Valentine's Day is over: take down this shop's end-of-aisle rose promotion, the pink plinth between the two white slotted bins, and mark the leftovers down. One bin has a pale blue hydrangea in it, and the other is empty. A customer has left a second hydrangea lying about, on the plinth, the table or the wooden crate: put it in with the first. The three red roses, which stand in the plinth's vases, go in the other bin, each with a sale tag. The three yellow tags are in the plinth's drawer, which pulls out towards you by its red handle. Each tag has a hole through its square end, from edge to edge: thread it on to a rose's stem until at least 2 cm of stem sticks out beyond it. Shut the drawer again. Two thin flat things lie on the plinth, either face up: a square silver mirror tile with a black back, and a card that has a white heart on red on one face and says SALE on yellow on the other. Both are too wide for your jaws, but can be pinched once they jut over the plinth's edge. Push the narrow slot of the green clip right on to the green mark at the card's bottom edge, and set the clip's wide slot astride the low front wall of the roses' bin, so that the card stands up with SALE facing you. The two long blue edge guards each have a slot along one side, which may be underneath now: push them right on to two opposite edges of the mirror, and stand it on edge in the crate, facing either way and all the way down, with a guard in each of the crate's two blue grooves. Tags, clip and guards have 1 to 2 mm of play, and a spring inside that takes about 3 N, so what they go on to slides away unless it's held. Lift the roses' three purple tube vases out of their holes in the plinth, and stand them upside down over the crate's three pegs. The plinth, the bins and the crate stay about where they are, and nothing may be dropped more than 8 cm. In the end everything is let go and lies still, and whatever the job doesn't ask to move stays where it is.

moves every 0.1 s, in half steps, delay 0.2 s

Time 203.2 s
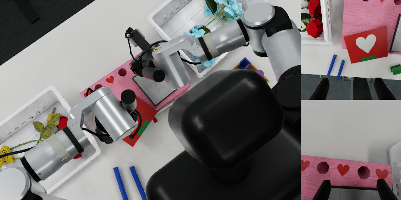C579 R493802347466587536573500568074e572722341 L475774284497600498576504565074e431699242

R505520504500494500500e488472513
R500512510503492500500
R500514507502494501500
R501516506500494500500
R503518502500494500500
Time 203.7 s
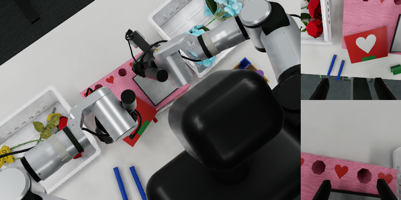C579 R493806348463587534569500573074e571720342 L475774284497600498576504565074e431699242

R504520501500494500500
R503522500498492499500e494496501
R502520501498492499500e492494501
R498508503
R500506500
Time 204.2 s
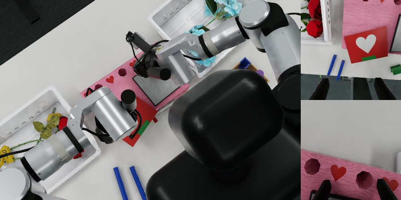C579 R493811348462587531564501577074e571720342 L475774284497600498576504565074e431699242

R500506497
R501506498
R500500500
hold
hold
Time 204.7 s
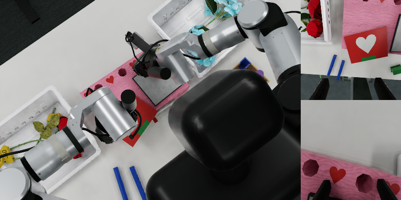C579 R493811349461587531563500578074e570720342 L475774284497600498576504565074e431699242

hold
R505500489
R511500478500498500500
R516502472500496500500
R517502473500496500500
